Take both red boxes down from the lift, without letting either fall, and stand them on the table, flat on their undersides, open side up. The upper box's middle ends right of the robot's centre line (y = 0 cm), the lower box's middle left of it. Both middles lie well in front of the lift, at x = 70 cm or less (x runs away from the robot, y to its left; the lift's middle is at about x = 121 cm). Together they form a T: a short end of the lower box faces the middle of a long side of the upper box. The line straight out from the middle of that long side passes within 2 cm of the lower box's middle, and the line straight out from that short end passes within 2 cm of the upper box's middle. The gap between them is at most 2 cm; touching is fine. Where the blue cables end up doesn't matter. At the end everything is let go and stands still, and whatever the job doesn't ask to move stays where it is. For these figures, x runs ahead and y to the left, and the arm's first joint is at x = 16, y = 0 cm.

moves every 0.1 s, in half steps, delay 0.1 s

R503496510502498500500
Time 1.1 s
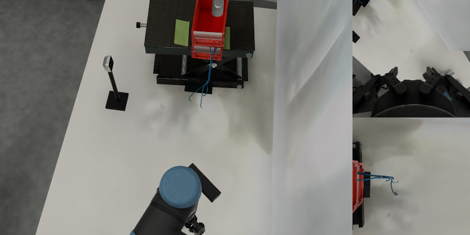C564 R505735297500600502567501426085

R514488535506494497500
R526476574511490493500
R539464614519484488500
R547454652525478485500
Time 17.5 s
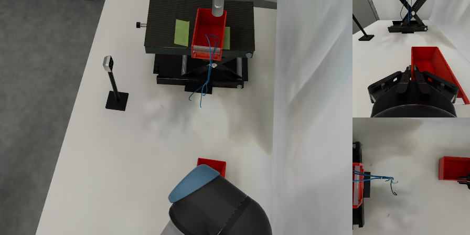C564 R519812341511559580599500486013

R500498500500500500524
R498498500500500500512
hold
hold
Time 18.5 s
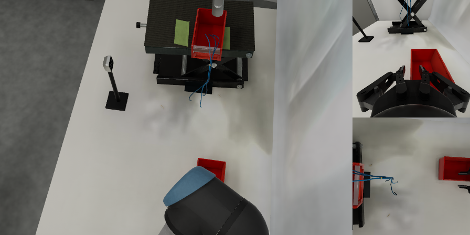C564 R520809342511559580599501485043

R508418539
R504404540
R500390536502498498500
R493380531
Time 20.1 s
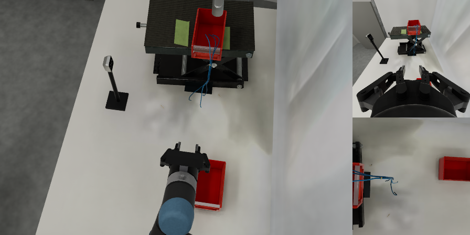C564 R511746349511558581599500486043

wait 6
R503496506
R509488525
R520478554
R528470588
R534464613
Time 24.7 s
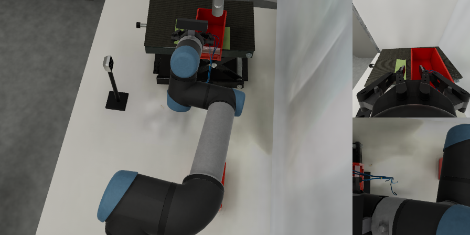C564 R518745452514556582599498485043

R504512518
R501508512
R501502506500500500460
R500498502498500500460
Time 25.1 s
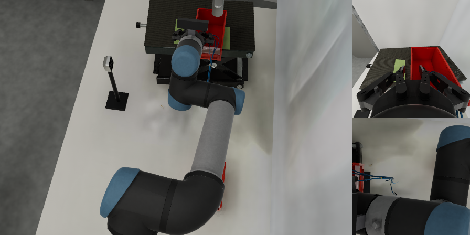C564 R519747454514556582599498485042

R500498502500500500460
R500498500500500500474
R500496500502500500489
R500498500500500500494
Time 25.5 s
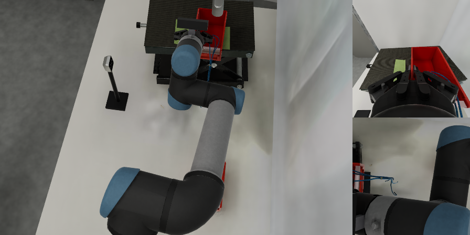C564 R519747454514557581599498485007

R500498500500500500494
R500500500500500500494
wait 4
R500486498
R500476496
R500464496
R500458496
R500454496
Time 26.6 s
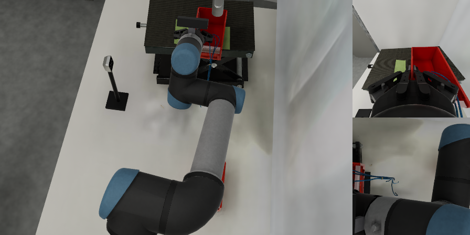C564 R518745454514557581599498485007

R500460496
R500470498
R500480498
R500484498
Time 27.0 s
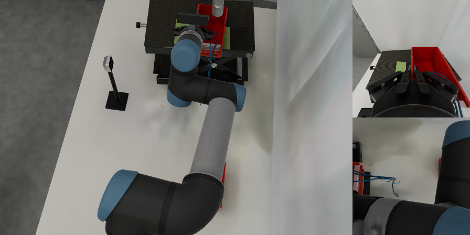C564 R518741453514557581599498485007

R502484500
R502484500
R500484500
R500486500
R502486500
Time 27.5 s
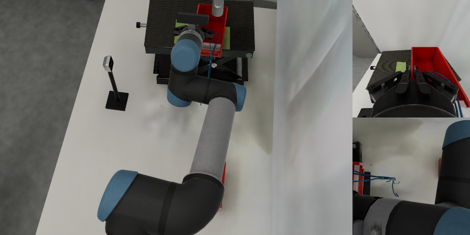C564 R518741453514557581599498485007

R502486500
R502488498
R502488498
R502490500
R502490500
R502492500
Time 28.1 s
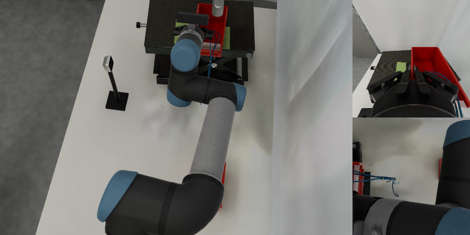C564 R518740453514557581599498485007

R502494500
R502494500
R502494500
R502494500
R502494500
R502494500
R500496500
R500496500
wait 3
R489498491498502500494
R457498471494510505494
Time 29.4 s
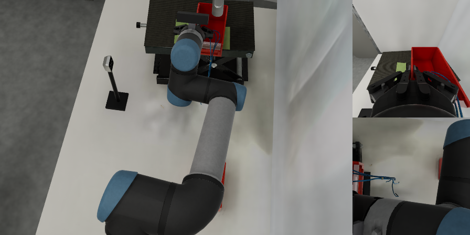C564 R518739453514557581599498485007

R412498435491522507494
R372500395487534511494
R351500355487542509494
R346496320489546507494
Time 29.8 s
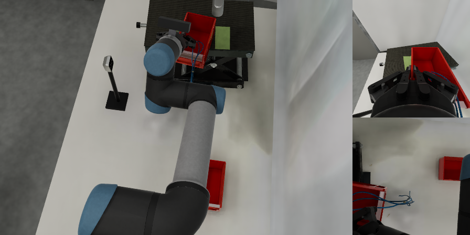C564 R503739440522562575596501471007

R355492293494546501494
R373488280500546498494
R398488284505542493494
R424486305507536493494
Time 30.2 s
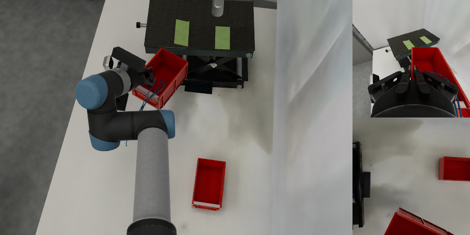C564 R478737404542564564583501444007

R449488345507526491494
R471492401506516495494
R487500453504506496494
R496504486
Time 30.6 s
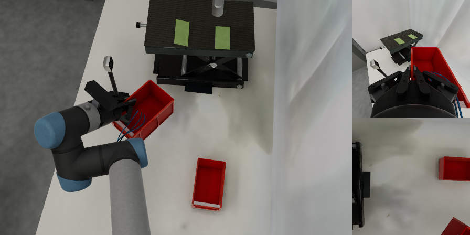C564 R470734379554559560574501432006

R498506498
R498506498
R498506498
R498506498
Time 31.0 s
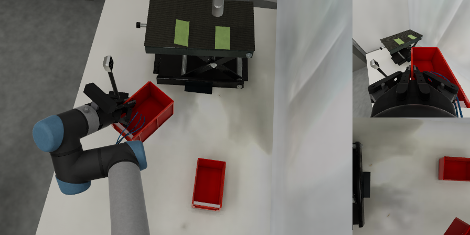C564 R470734378555559560574501432006

R498506498
R498506498
R498506498
R500506500
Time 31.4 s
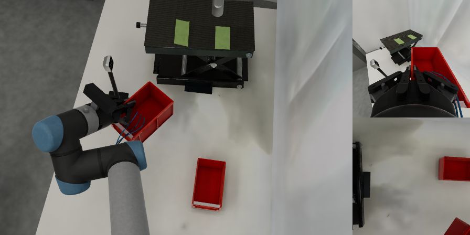C564 R470734378555559560574501432006

R500504500
hold
hold
hold
